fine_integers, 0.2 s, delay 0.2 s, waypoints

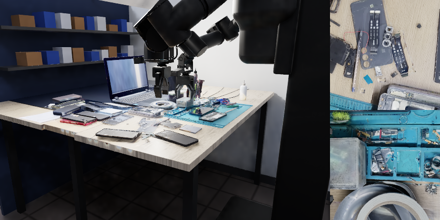R 369 -112 63, 0 1 -100, 100 0 0, 74. L 328 181 135, 0 0 -100, 17 -99 0, 67. Camera -266 1089 352, 52 -82 -26, -84 -54 0
36920,-11224,6266,-22193,-22184,-69,7414,32782,18071,13528,-31253,-2689,35,6656

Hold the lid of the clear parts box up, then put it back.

36783,-11188,5984,-22145,-22228,-75,5926,32827,18090,13600,-31273,-2683,22,6570
